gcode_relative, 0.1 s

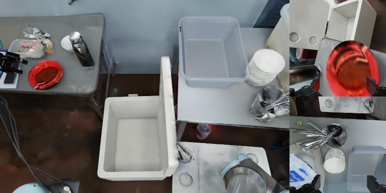R 371 -463 1218, 48 -2 -87, 2 100 -1, 88. L 654 725 814, 6 -73 -68, -19 66 -73, 87. Camera 6 -1 1728, 46 6 -89, 3 -100 -5

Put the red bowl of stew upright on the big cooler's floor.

T2 G91 G1 X-0.1 Y1.4 Z-0.4 A-0.1 B-0.2 C0.0 S87.6
